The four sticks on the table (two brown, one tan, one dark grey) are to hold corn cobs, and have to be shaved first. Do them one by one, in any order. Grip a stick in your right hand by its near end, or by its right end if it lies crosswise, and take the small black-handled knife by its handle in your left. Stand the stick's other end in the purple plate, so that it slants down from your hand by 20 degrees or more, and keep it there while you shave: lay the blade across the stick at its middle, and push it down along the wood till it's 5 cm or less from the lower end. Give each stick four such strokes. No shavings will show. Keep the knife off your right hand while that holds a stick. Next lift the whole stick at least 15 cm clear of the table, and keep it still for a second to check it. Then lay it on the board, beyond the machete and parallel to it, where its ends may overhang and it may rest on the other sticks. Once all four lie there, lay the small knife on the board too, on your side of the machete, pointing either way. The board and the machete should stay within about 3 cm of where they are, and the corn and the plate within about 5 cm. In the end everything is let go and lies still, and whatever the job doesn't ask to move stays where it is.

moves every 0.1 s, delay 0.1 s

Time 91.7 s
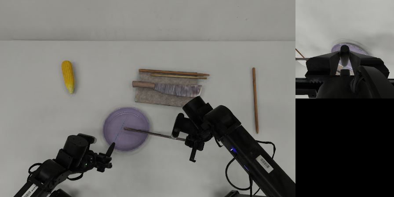C563 R534685301488599505465501406006 L461699288549582530413543525020

hold
L497497489500502500490
L492495478500504499490
R501497502501499503494 L493491468500508499490
R501495504502497505494 L495489464500510498490
R501495504502497506494 L498489468501510498490
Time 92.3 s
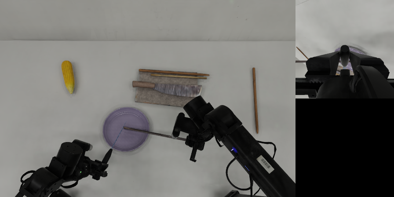C563 R534684302487599506466501406006 L459696280552581528416544530020

R500494506503495508494 L511486477501511498490
R501492508504495511494 L523483484501511497490
R500491509505494511494 L526483490502509497490
R500491509505493512494 L523485495503507497490
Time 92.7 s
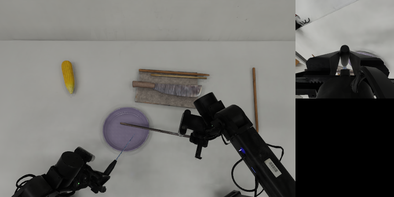C563 R535682304476597509469502405006 L464691271558579520423547543020

R500491509505493511494 L520487497502505497490
R500491508505494511494 L517488499502504497490
R499494504503496507494 L511492500502502498490
R499494504503496507494 L505495501
